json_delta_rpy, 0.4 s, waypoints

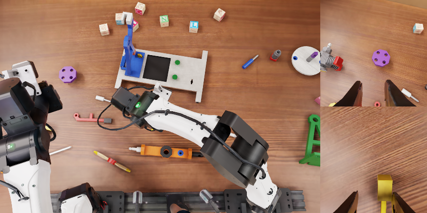R 269 59 28, 25 -10 -96, -42 -91 -2, 35. L 296 345 242, 76 23 -61, 29 -96 1, 25. Camera 37 35 886, 30 0 -95, -1 -100 -1

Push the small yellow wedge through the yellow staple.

{"right": {"position": {"x": 2.9, "y": -11.6, "z": -12.2}, "rotation": {"roll": -1.5, "pitch": 1.0, "yaw": 0.4}, "grip": 0.35}, "left": {"position": {"x": 0.0, "y": 0.0, "z": 0.2}, "rotation": {"roll": 0.0, "pitch": -0.1, "yaw": 0.3}, "grip": 0.27}}
